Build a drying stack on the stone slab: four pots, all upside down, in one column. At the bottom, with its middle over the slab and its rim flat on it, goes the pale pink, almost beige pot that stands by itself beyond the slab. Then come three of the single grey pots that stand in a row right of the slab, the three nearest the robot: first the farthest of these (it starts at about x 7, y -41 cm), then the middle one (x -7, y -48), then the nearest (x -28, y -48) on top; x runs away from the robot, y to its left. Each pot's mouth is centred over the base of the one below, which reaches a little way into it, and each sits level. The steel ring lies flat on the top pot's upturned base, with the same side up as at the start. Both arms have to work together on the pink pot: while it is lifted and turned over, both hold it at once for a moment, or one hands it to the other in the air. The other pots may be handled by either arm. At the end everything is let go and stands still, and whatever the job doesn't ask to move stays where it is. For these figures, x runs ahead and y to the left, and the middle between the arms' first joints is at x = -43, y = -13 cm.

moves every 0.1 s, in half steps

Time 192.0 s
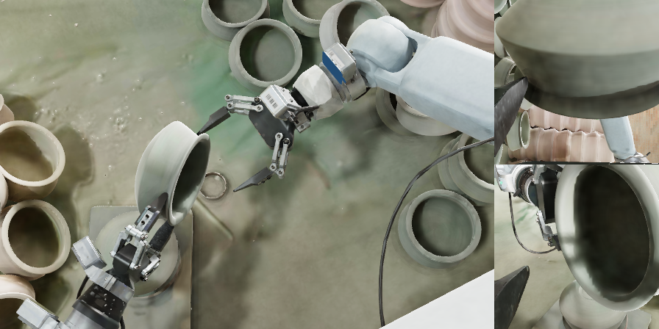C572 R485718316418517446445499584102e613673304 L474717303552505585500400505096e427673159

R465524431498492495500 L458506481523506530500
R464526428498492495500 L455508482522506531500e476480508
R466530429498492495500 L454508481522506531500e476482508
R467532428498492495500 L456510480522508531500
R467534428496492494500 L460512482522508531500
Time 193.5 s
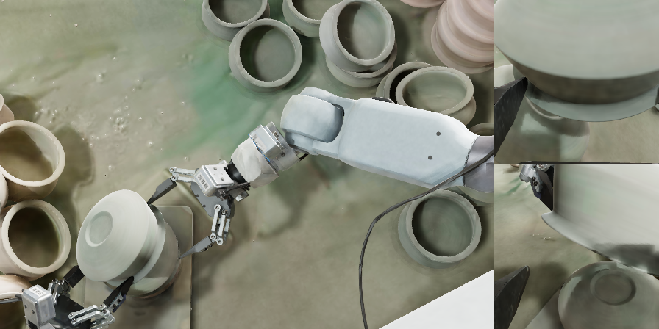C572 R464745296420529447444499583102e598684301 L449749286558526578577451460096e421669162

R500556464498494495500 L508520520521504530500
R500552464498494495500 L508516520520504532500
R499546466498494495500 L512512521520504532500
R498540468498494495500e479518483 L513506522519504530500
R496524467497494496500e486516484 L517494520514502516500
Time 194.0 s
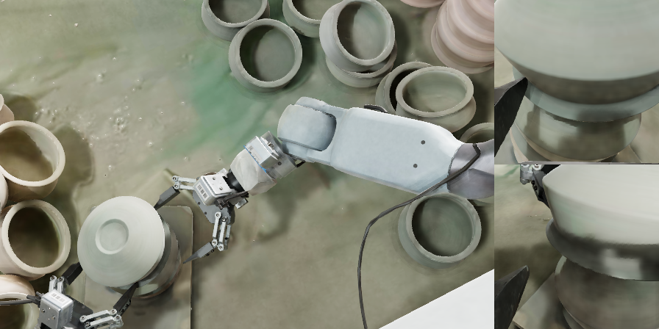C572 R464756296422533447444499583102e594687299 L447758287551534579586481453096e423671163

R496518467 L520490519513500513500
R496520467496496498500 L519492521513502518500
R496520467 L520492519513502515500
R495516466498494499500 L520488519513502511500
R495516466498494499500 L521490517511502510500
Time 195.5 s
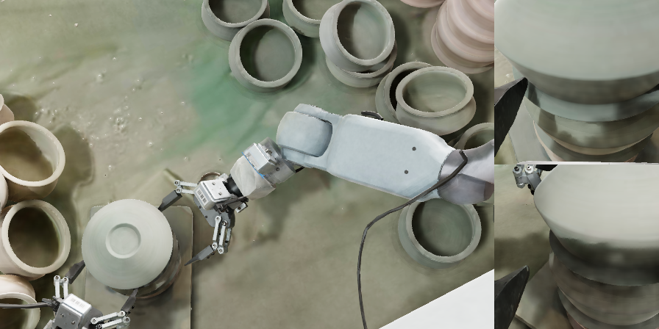C572 R464763296422536448445500583102e591688298 L447763288543539582588505452096e425672161

R495496466497494501500 L521478517506502496500
R495496466496492503500 L521478517506502496500
R495500466496492503500 L521484520506502496500
R494506468497494501500 L521488520506502496500
R492512467496494500500 L520494519506502496500
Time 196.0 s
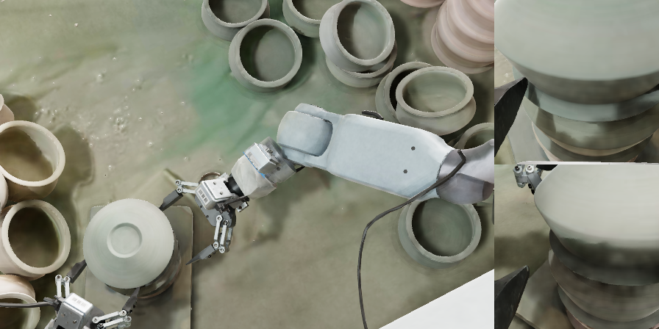C572 R465764297422536448445500583102e590689298 L447765288543539582588504452096e425673162

R492512467496494500500 L518498518506502496500
R492512467497494501500 L520498519506502496500
R493510465497494501500 L520496519506502496500
R491508464496494503500 L518494518506502496500
R491508464496494503500 L518492518506502496500
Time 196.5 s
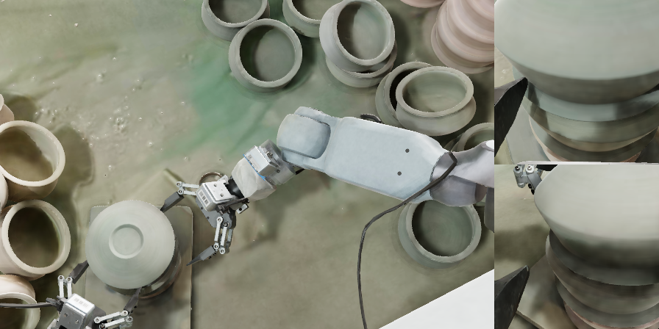C572 R465767297422536448445500583102e588689298 L447768288543538582587504452096e427676164

R493502474 L513494511504500497500e516514499
R495496484498496499500 L506496505500500500500e513508496
R496492494 L501498498
R499492502500498500500 L496500491497498501500
R518490522 L488498479
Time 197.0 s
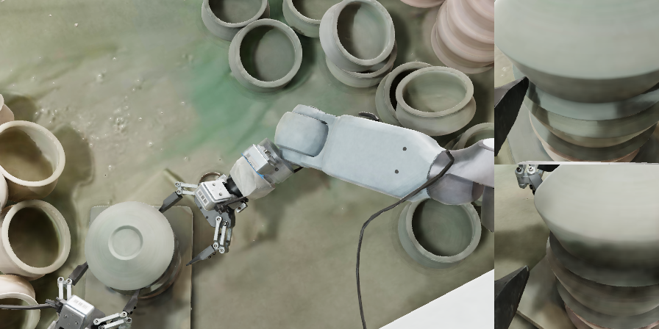C572 R465766297423535447443500582102e588689298 L446768287543539582588504452094e428675162

R538490541 L482494469
R551492559 L477494462
R551492559 L475494456
R552492553499504497500 L478484460
R554492549499506497500 L480472468e498472472
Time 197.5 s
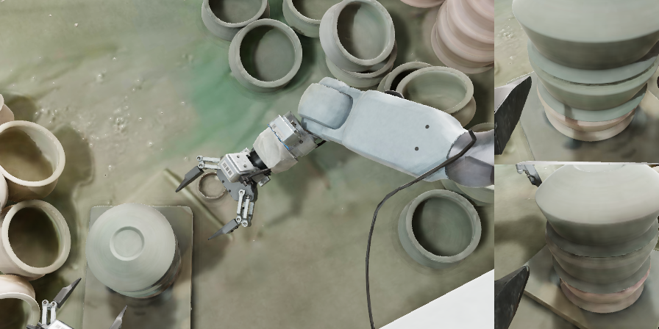C572 R475762308422535447444500583102e593685301 L441765278543539582588504452091e425669157

R563498536498508495460 L488458479e498470472
R569498523496510494460 L492454485501500498500
R572504509493514492460e570492472 L494450490500500496500
R571504506493518492473e575492466 L496450491497498492500
R571502502491522491485 L499450493496498491500
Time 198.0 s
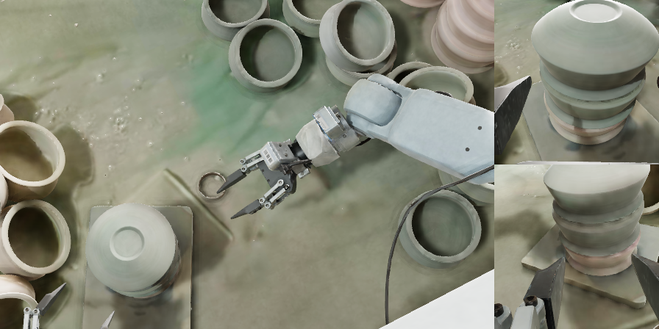C572 R491760313418536456454505589049e609682297 L439752274543538582589500453091e422659152

R572502500490524488494 L501452494496498489500
R571504493488526487500 L502450496496498487500e494468486
R569502492488530487500 L503452495493496483500e493468487
R572504489487532485500 L501448498494496481500
R572504487486532484500 L501450498492496480500
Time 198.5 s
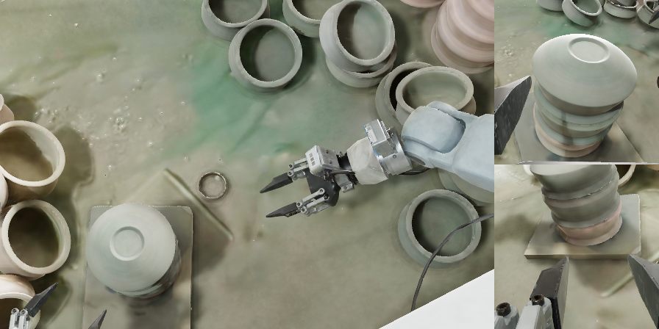C572 R508760314413542475481518597046e630673288 L439739274546536581589484457091e418649150

R570504486486532484500 L500450500492494476500
R572504487486534484500 L505452498491496473500
R572504487486534484500 L505454498489494472500
R572506482485532486500e553444462 L505452503488494471500
R572506482485534486500e548444466 L510452503488494470500
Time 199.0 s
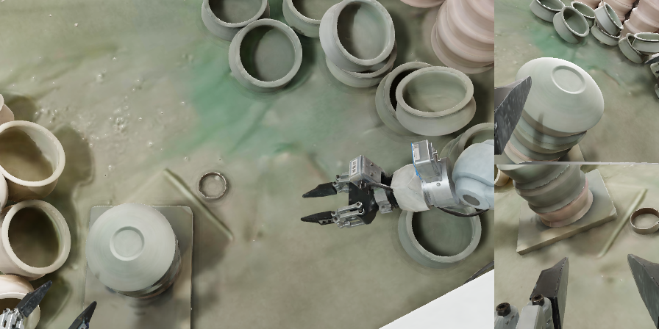C572 R525760312414551498515530594046e645659279 L439726274549530581583457466091e413639150

R572508485486534484500 L510452503488494470500
R572506482486532484500 L514454503488494470500
R572506482486532484500 L514452507489494468500e497478496
R572508482486532484500 L521454508489492468500e502486492
R572506482486532484500 L519456512488492470500
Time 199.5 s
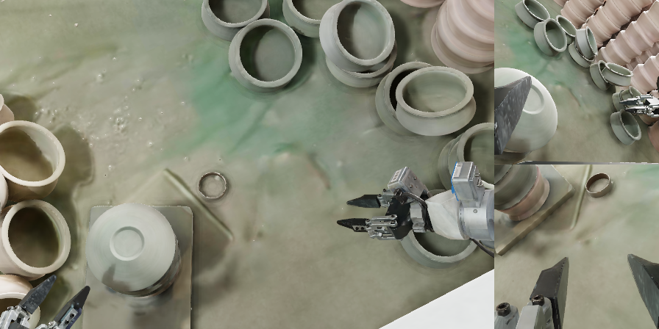C572 R543761311424562517548537580046e653643277 L443714276551524582568431477091e411632151

R572506482486532484500 L525460513488494467500
R572508482486532484500 L525460517489492468500
R570508481486534484500 L531464518488492470500
R570508481486532484500 L533466519488494470500
R571510480485532486500 L534470522489494468500
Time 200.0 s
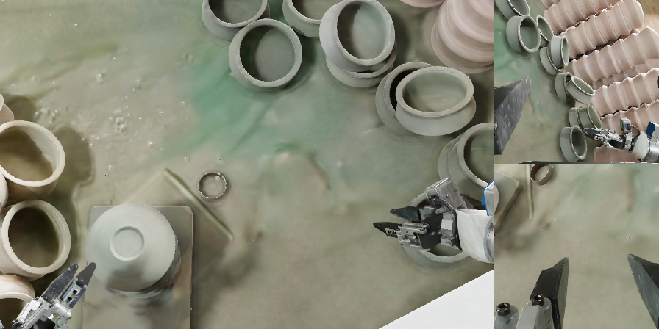C572 R560762309440574532575537555046e655630279 L450704281552517584546412490091e411631150

R572512482485532486500 L536476522489492468500e510522494
R572512480486532484500 L538482522489492468500e513530491
R572510482486532484500 L537484521489492468500
R568512480485532486500 L534486522489494468500
R569512483486532484500 L533488519489494468500
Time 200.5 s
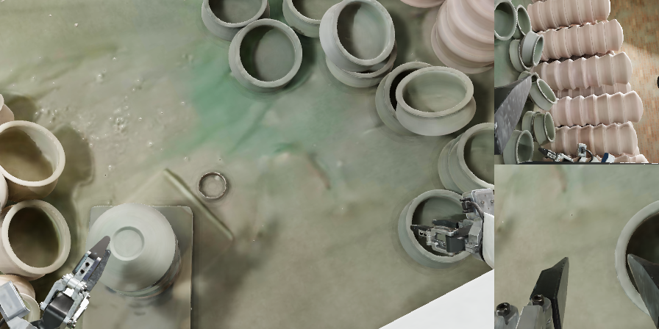C572 R578764306461584538592532523046e655624283 L458700287550511586517402502091e414638149

R564514483486532484500 L530488520489492468500
R559514485485532486500 L529490517489494468500
R556516486485532486500 L528490516490494470500
R554514491487532485500 L525490517489494472500
R546512494489530486500 L527490513490496475500
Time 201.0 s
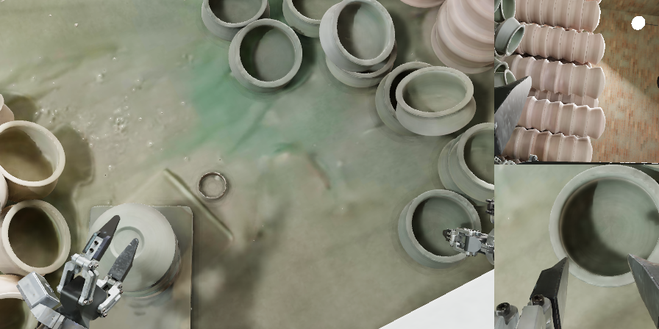C572 R593768303485592535597520490046e654623283 L464697291546506589489401513091e417645148

R538512495488528487500 L525490513493496479500
R535512497489526490500 L521492511495496479500e520528492
R530510499493522492500 L520494510496496482500
R521506499496512494500 L511496505496498489500
R519506498496510496500 L509496504497498492500
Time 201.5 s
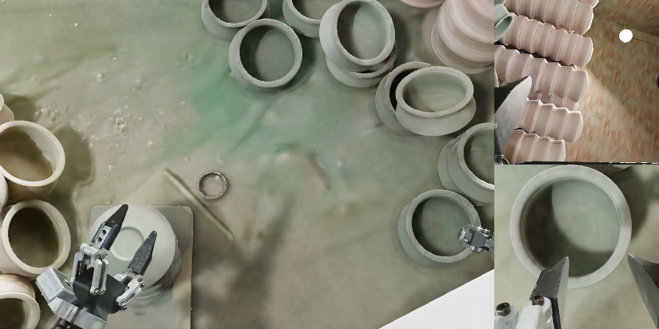C572 R600770301498595530595512470046e655625282 L468695294544504590474405516091e421650147

R522508500494512495500 L511498505496498494500
R521506502496510494500e504506488 L511498505496498494500
R520506501498508495500e504506487 L509496504497500492500
R521508495496506496500 L509498504497500492500
R518506496496506496500 L507500504
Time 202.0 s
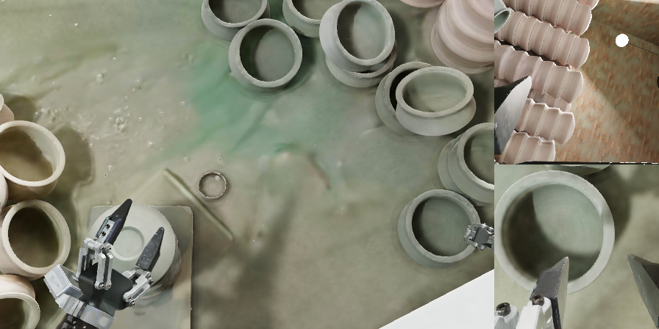C572 R603771301504596527592507461046e655626280 L470695295543503590469407518091e421652147

R516506499 L507498504
R516506499498502499500 L507498504499498497500
R513504500 L504500502
R511502501
R509502500
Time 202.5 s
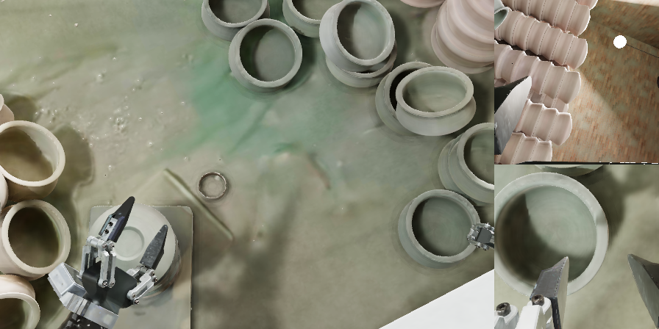C572 R604771301504596527591507459046e655626281 L471694296542503591467407518091e422653147

R509502500
R509502500
R507502499
R505502498
hold
hold
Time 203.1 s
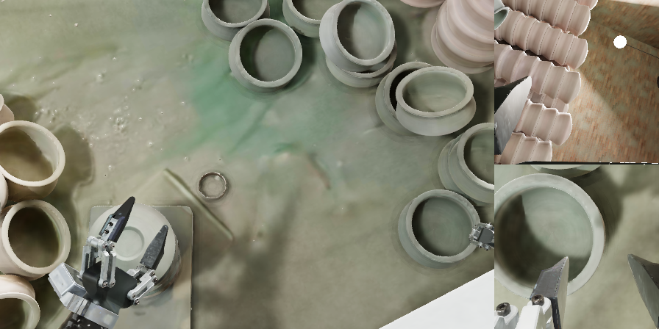C572 R605772301505596526591506460046e655626280 L471694295542503591467407518091e422653147

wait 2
R503510504
R507522508
R507536513
R507544517
R505546516
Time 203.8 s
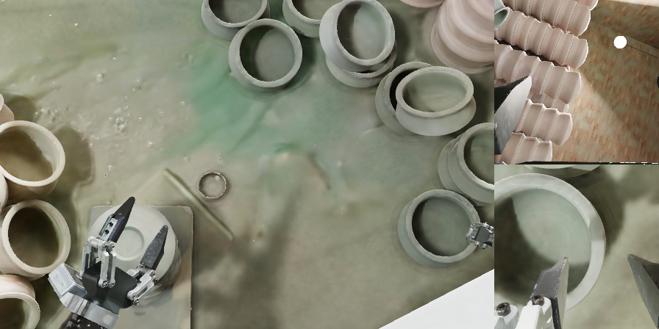C572 R607779303505596526592506460046e656632276 L471694295542503591467407518091e422653147

R506544514
R505540512
R505534512
R503520508
R501516507
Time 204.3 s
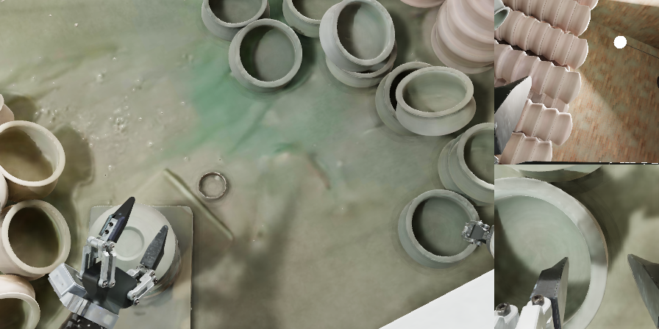C572 R608787305505596526591506460046e655641271 L471694295542503591467407518091e422653147

R500518504
R498518504
R498516504
R498516504
R501512503
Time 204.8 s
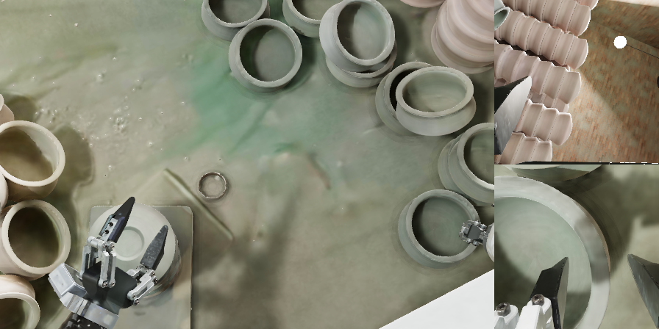C572 R608791306505596526591506460046e655645270 L471694295542503591467407518091e422653147

R498510504
R496510504
R496508503500500500460
R498504499500500500460
R498502499500502500466
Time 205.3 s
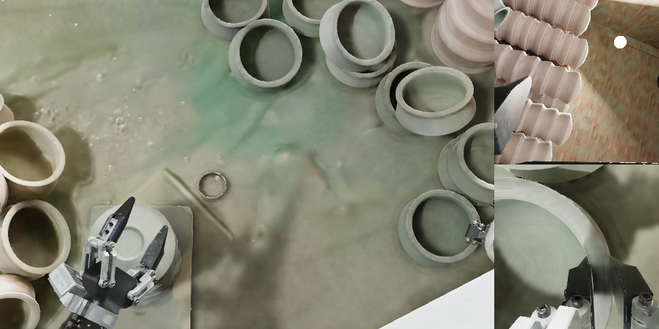C572 R608793307505596526591506460013e654646269 L471694295542503591467407518091e422653147

R498500499500502500486
R497500501500500500490
R497500501500500500490
R497500501500500500490
hold
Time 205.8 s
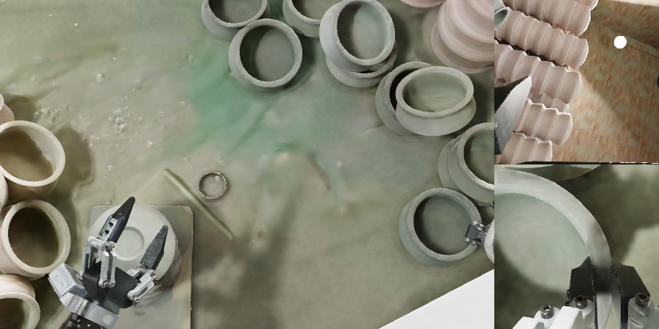C572 R608793306506596526591506460012e654646269 L471694295542503591467407518091e422653147

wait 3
R491494496
R484490492
R469476482
R460466473
R439452478
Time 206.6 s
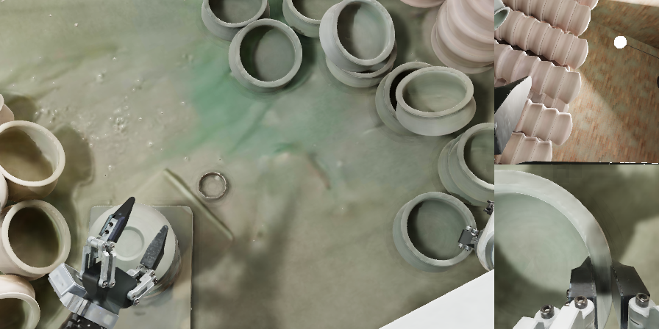C572 R603788302507596526591504459012e655646269 L471694295542503591467407518091e422653147

R425440489
R408428510506494505490
R400424521512490508490
R399424523519482512490
R399424523525474513490
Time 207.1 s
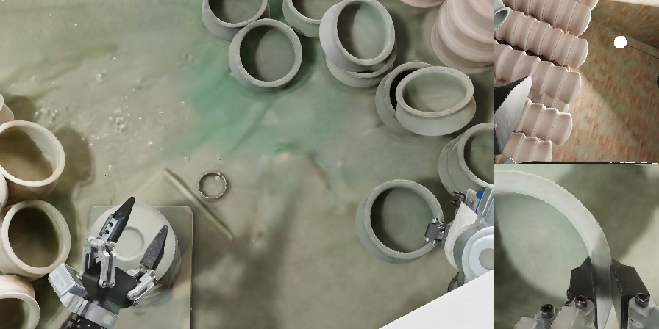C572 R581770306500593536594512470012e654646271 L471694295542503591467407518091e422653147

R403426519525472513490
R405426520525474513490e500506491
R407426525525474513490e499510488
R404428521524474514490
R407426525527472513490
